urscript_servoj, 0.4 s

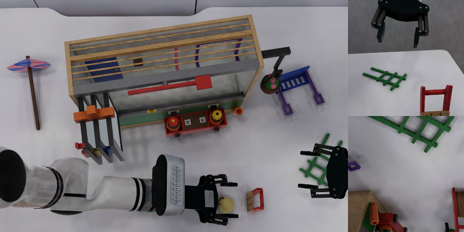R joints 52 60 -39 69 51 65 3, 272 -244 142, 21 73 -65, -98 13 -17, 53. L joints -70 -113 35 -57 98 47 -1, 226 -105 67, -1 -86 -50, -100 3 -3, 54. Camera 156 4 868, 30 0 -96, -1 -100 0
servoj([0.9014, 1.0403, -0.6737, 1.1993, 0.8948, 1.1431, 0.0518]) # right
rq_move(6) # right
servoj([-1.2273, -1.9678, 0.6094, -0.9884, 1.7037, 0.8267, -0.0180]) # left
rq_move(3) # left

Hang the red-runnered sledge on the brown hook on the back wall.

rq_move(3) # right
servoj([-1.2284, -2.0027, 0.6141, -0.9369, 1.7122, 0.8236, -0.0771]) # left
rq_move(2) # left
